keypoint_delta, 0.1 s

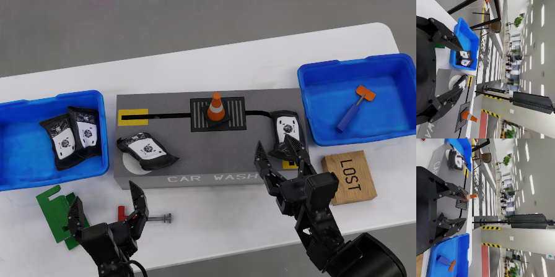R 138 874 331, -29 27 92, 96 8 28, 57. L -213 879 239, -26 32 91, 96 -3 29, 104. Camera 1118, 0 93 36, 100 0 0

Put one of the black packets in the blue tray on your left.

R475488525502517494492511496 L522497519492514497495515486
